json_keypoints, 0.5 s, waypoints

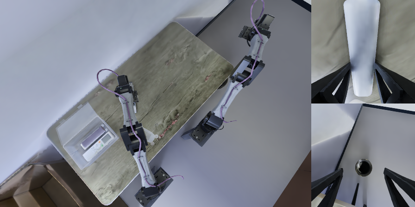R 178 -858 123, 18 -63 -76, -96 -27 0, 88. L 458 -37 14, 11 -8 -99, -60 -80 0, 51. Camera 137 68 990, 18 -19 -96, -72 -69 0
{"right": {"points": [157.0, -783.1, 214.2, 230.3, -843.7, 123.2, 126.6, -872.8, 122.9]}, "left": {"points": [445.0, -27.3, 132.7, 436.3, -65.0, 13.7, 478.9, -8.4, 13.7]}}

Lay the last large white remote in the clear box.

{"right": {"points": [157.0, -783.1, 214.0, 230.1, -843.7, 123.2, 126.7, -872.8, 122.8]}, "left": {"points": [445.0, -26.7, 184.1, 440.5, -58.7, 65.1, 474.5, -13.5, 65.1]}}
